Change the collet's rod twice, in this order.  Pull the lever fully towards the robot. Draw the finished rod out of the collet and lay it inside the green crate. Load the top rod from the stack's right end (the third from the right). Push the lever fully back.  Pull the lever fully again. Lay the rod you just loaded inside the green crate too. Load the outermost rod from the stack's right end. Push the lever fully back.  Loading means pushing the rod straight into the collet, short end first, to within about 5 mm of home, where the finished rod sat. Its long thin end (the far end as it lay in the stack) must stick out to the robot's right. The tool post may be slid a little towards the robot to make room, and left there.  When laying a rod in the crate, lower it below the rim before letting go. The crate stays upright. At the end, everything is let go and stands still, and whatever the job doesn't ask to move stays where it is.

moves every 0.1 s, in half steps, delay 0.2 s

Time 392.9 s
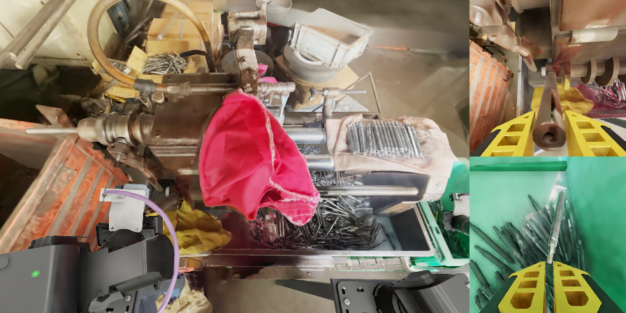C562 R695711300525583550597481482004 L452615279498575566600506496026

R487536492499504508500
R483532490499502510500
R485528490499504508500
R487524492499504508500
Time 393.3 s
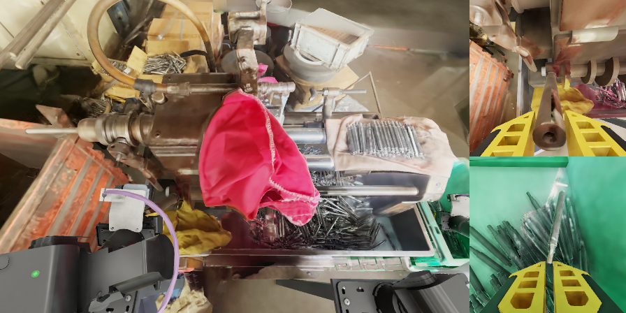C562 R695714300526583550596481482004 L452615279498575566600506496026

R485524492499502508500
R485524490499504508500
R487524490499504508500
R485524492499502508500
R485524492499502510500
R485524492499504510500
R485524490499504510500
R483526490499504510500
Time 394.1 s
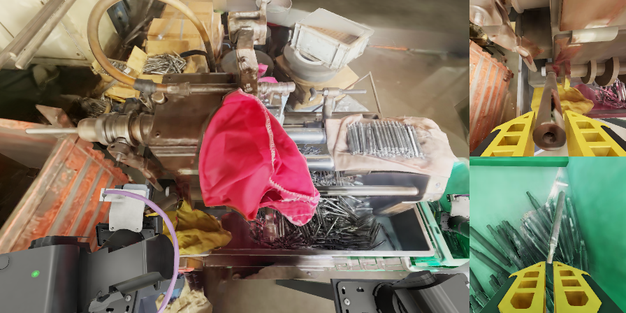C562 R695714300526583550596481482004 L452615279498575566600506496026

R483526490499502510500
R481526490499502510500
R479532490499504510500
R477536487499502510500
R475540487499502510500
R475542485499502510500
R477540485499504508500
